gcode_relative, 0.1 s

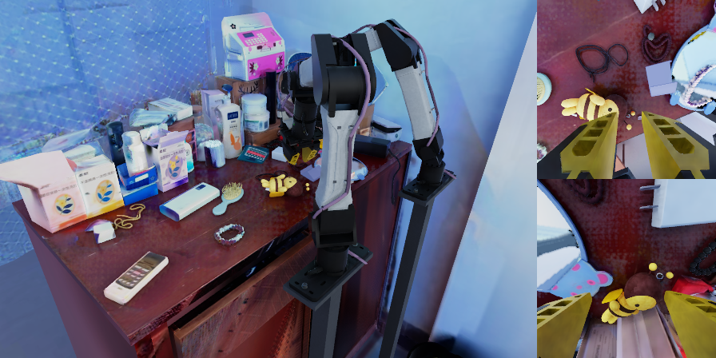R 377 -175 50, 5 -10 -99, 99 17 3, 93. L 261 34 88, 18 -12 -98, -40 -91 4, 29. Camera -322 770 564, 60 -63 -50, -73 -69 0

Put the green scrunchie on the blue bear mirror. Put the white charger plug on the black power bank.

T1 G91 G1 X3.2 Y1.2 Z5.8 A0.2 B-0.6 C-0.8 S93.9
T2 G91 G1 X2.3 Y7.6 Z0.7 A0.1 B0.2 C1.4 S29.6
